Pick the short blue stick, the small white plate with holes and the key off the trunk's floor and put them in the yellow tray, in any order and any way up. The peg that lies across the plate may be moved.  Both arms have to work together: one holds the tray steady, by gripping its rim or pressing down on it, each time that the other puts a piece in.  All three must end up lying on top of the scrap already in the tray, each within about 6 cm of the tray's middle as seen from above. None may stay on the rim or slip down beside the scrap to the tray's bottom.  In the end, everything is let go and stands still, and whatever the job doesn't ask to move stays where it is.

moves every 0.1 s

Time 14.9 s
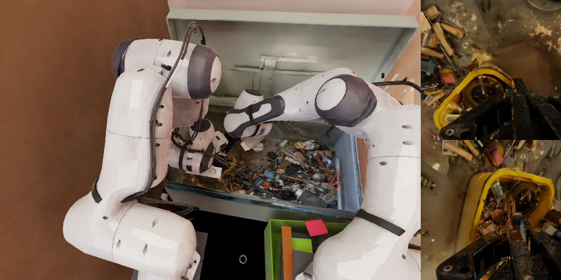C560 R486752371461587469445452432008e566614325 L472754359500600500402500521000e465586339

R497504499 L501504501
R497504500499499501492 L501504501
R497505500499498501492 L501504501
R497506500 L501504501
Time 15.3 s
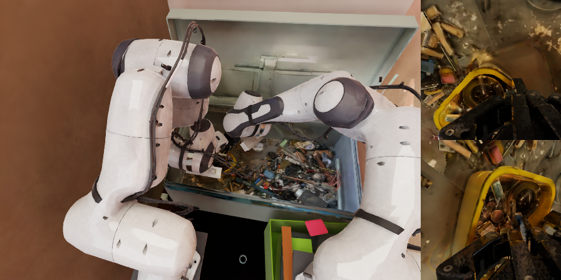C560 R485753371461586467447450431008e566617325 L472754359500600500402500521000e465586339

R499504501 L501504501
L501504501
L501504501
L501504501
L501504501
L501504501
L501504501
L501504501
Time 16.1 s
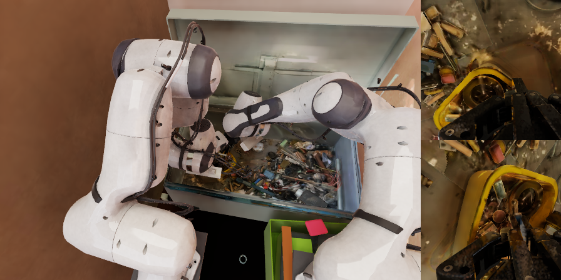C560 R484754371461586467447450431008e566618325 L472754359500600500402500521000e465586339

R500500500500500500514 L501504501
R500500500500500500510 L501504501
R500500500500500500510 L501504501
L501504501
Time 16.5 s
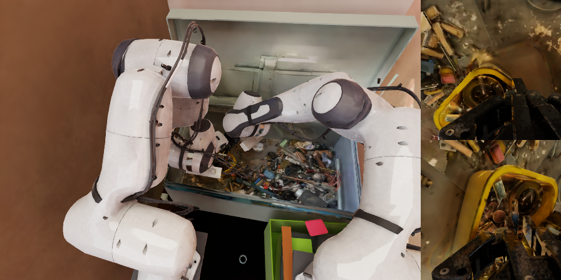C560 R484754371461586467447450431018e566618325 L472754359500600500402500521000e465586339

L501504501
L501504501
L501504501
L501504501
L501504501
L501504501
R508492503506501500500 L501504501
R516484505511502500500 L501504501
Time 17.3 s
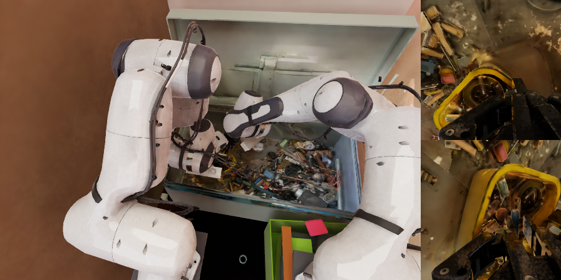C560 R485754372461587470447452430018e566617325 L472754359500600500402500521000e465586339

R526481508515503500500 L501504501
R530486511516504501500 L501504501
R519495509511503501500 L501504501
R516503510510502501500 L501504501
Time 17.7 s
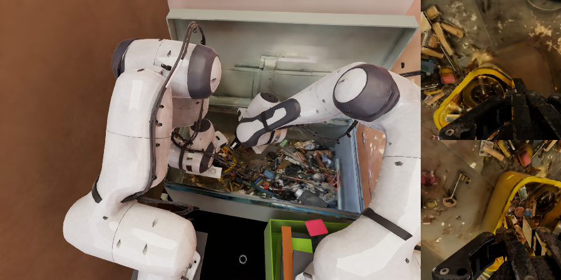C560 R496748377460591491443467424018e574606323 L472754359500600500402500521000e465586339

R519507519513502500500 L501504501
R518506516512502500500 L501504501
R514513509511501501500 L501504501
R510516513512501502500 L501504501
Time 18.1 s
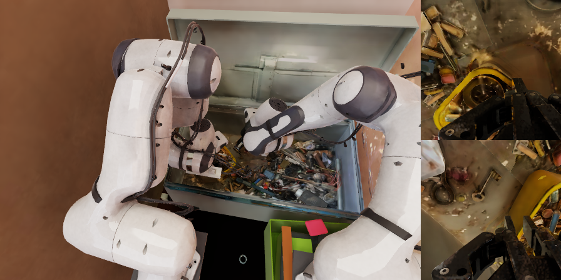C560 R504751384460591508442481421018e574607323 L472754359500600500402500521000e465586339

R511518512511502501500 L501504501
R505517505510502502500 L501504501
R500512505509501501500 L501504501
R500514504508501501500 L501504501
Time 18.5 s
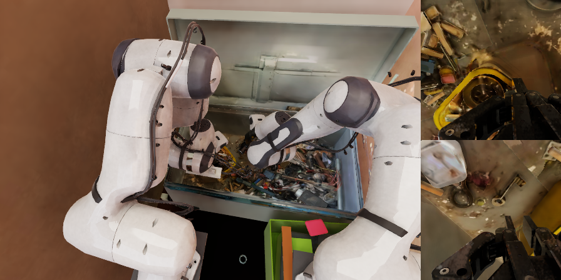C560 R506758386459589521440491421018e572614324 L472754359500600500402500521000e465586339

R501514503506501501500 L501504501
R501508503505500501500 L501504501
R500506500504500501500 L501504501
R498506500504501501500 L501504501
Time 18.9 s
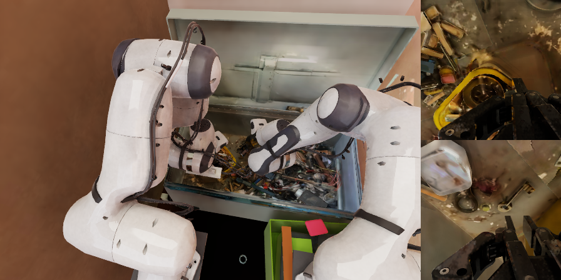C560 R507761387458587527439495421018e571618325 L472754359500600500402500521000e465586339

R497508500504501501500 L501504501
R497509500504501500500 L501504501
R498507500504500500500 L501504501
R499504500 L501504501
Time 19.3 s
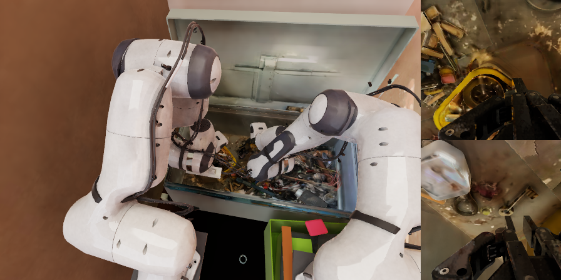C560 R506764387459585532439500421018e567622325 L472754359500600500402500521000e465586339

L501504501
L501504501
L501504501
R498500499 L501504501
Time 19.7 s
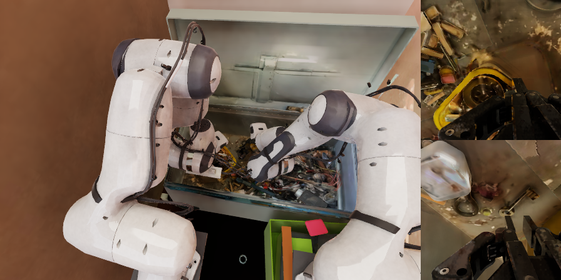C560 R507764387459585533439500421018e567622325 L472754359500600500402500521000e465586339

L501504501
L501504501
L501504501
L501504501
L501504501
L501504501
R500503500 L501504501
R500506500 L501504501
R500507500 L501504501
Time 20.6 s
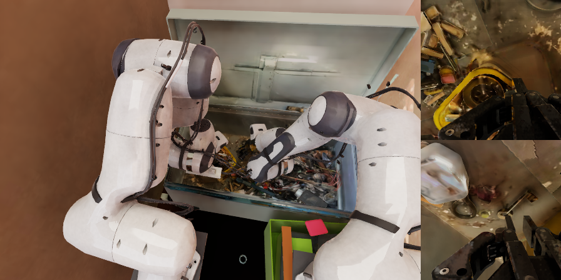C560 R506766387458585532439500421018e567624325 L472754359500600500402500521000e465586339

R500507501 L501504501
R500507501 L501504501
R500507501 L501504501
R499506501 L501504501
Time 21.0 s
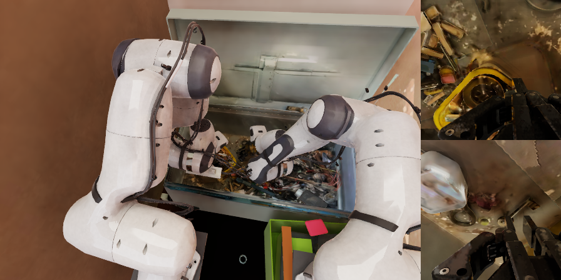C560 R506769387458585532439500421018e567627325 L472754359500600500402500521000e465586339

R499505501 L501504501
R500504501 L501504501
R500504501 L501504501
R500503501 L501504501
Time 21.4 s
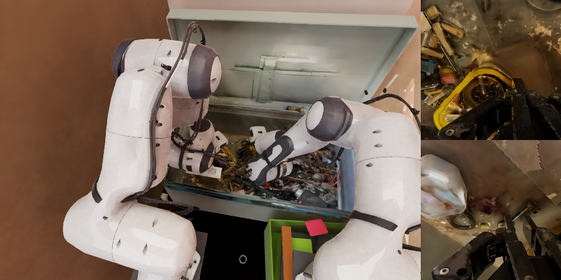C560 R506770387458585532439500421018e567628325 L472754359500600500402500521000e465586339

R500503500 L501504501
R500503500 L501504501
R500502501 L501504501
R500502501 L501504501
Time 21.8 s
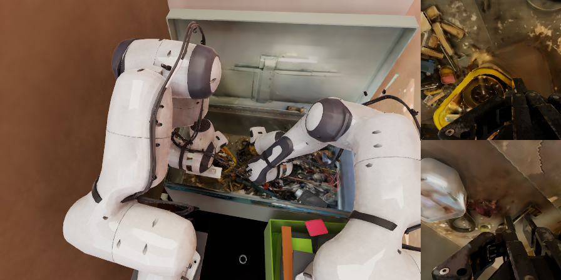C560 R506771387458585532439500421018e567629325 L472754359500600500402500521000e465586339

R500503501 L501504501
R500503500 L501504501
R500500500 L501504501
L501504501
L501504501
L501504501
L501504501
L501504501
R500500500500500500482 L501504501
R500500500500500500482 L501504501
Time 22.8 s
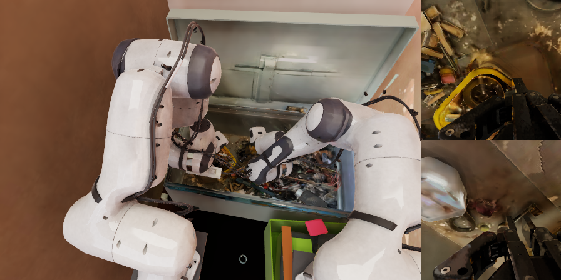C560 R506771387458585532439500421011e567629325 L472754359500600500402500521000e465586339

R500500500500500500485 L501504501
R500500500500500500494 L501504501
L501504501
L501504501
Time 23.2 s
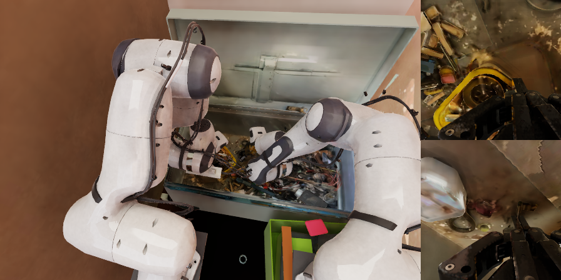C560 R506771387458585532439500421004e567629325 L472754359500600500402500521000e465586339

L501504501
L501504501
L501504501
L501504501
L501504501
R500496501 L501504501
R500492501 L501504501
R500485500 L501504501
R500482498 L501504501
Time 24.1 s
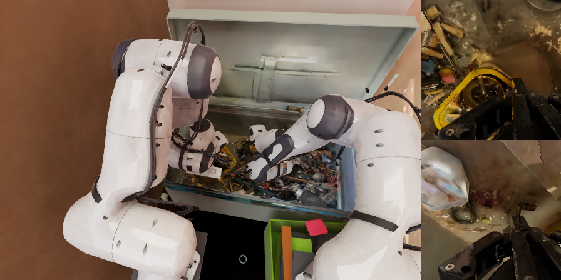C560 R506767387458585533439500421004e568625325 L472754359500600500402500521000e465586339

R500476498 L501504501
R500472499 L501504501
R500482499 L501504501
R501495498 L501504501
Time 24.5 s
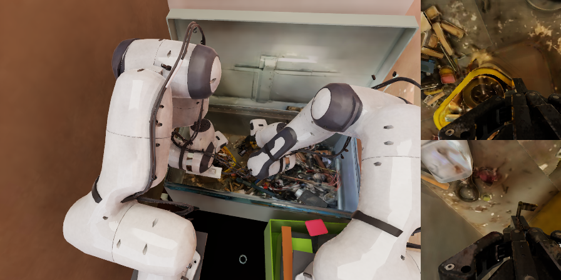C560 R506758387458585532439500421004e568617325 L472754359500600500402500521000e465586339

R500504498 L501504501
L501504501
L501504501
L501504501
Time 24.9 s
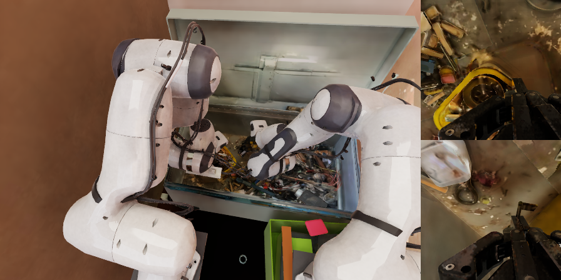C560 R506759387458585533439500421004e568616325 L472754359500600500402500521000e465586339

L501504501
L501504501
R495487497499495499497 L501504501
R491474495498489498497 L501504501
R488467491497484498497 L501504501
R487470489497482498497 L501504501
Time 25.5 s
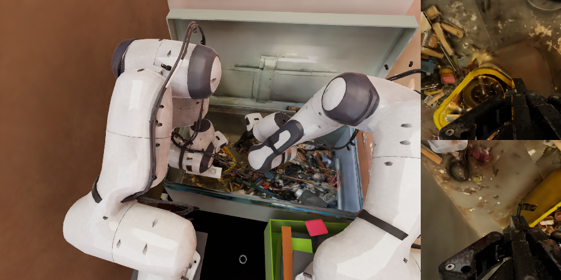C560 R502749385456587523454500411004e572609324 L472754359500600500402500521000e465586339

R484482486497482499497 L501504501
R481487487497482499497 L501504501
R480492488497482500497 L501504501
R480497489497482501497 L501504501
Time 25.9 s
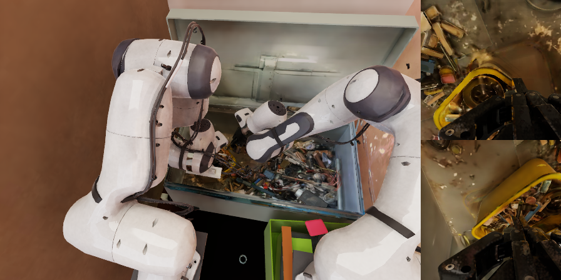C560 R494744379453588507480497402003e580608322 L472754359500600500402500521000e465586339

R482503488497482501497 L501504501
R480506488497482501497 L501504501
R481508489498483501497 L501504501
R484510491498486502497 L501504501
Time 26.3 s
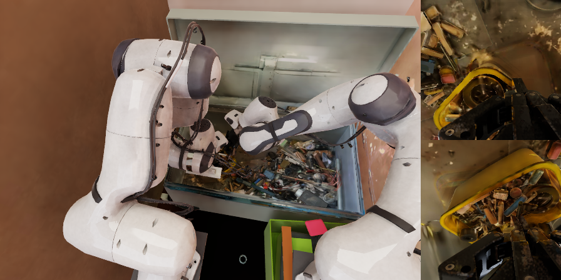C560 R486746374452587491506493400004e582616322 L472754359500600500402500521000e465586339

R491508494498492502497 L501504501
R493507496498493502497 L501504501
R494506496499493501497 L501504501
R493507495499494501497 L501504501
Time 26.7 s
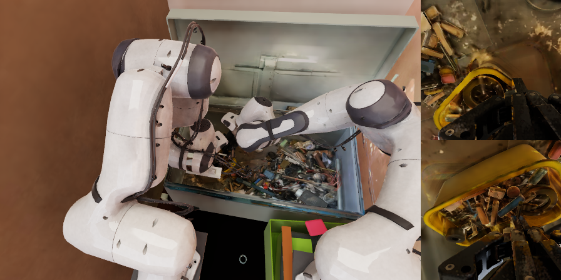C560 R483749372451586484517492402004e582621322 L472754359500600500402500521000e465586339

R495505497499496501497 L501504501
R496505498499497501497 L501504501
R497505498499496501497 L501504501
R496507496499495502497 L501504501
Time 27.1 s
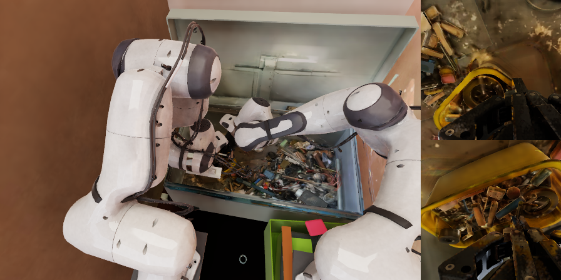C560 R482751371451585481523491403004e582624322 L472754359500600500402500521000e465586339

R497505498499497501497 L501504501
R498503500499498501497e494500502 L501504501
R498503499e493498502 L501504501
R498503499500499500514 L501504501
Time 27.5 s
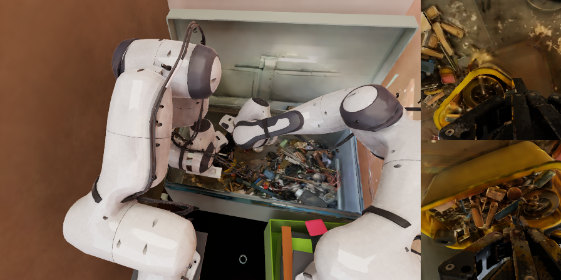C560 R481752371451584478526491404004e580625322 L472754359500600500402500521000e465586339

R499502500500499500511 L501504501
R501501499500500500510 L501504501
L501504501
L501504501
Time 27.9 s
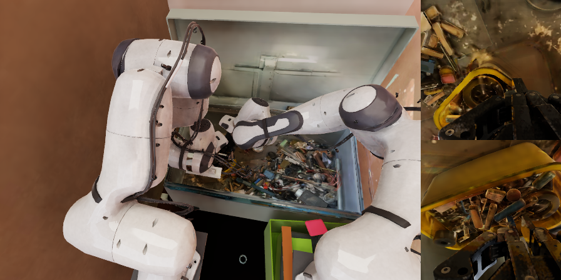C560 R481753371451584478527491404014e580625322 L472754359500600500402500521000e465586339

L501504501
L501504501
L501504501
L501504501
L501504501
L501504501
L501504501
L501504501
L501504501
L501504501
L501504501
L501504501
L501504501
R511493498503496497500 L501504501
R523486496505493493500 L501504501
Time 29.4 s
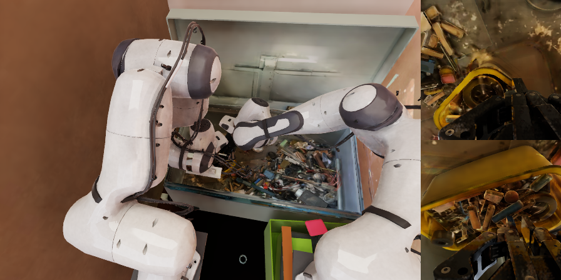C560 R484752370454586479530492405014e580623322 L472754359500600500402500521000e465586339

R533484496507492490500 L501504501
R536489496507492490500 L501504501
R529496496505493493500 L501504501
R529501498505494493516 L501504501
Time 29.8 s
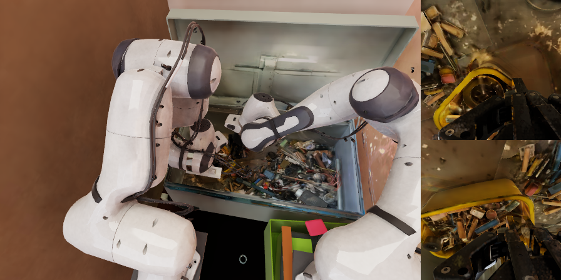C560 R497748369468593482539496408016e581610321 L472754359500600500402500521000e465586339

R533504500506492492516 L501504501
R533506499506493492513 L501504501
R528511499507493492500 L501504501
R529517501507492491500e484492503 L501504501
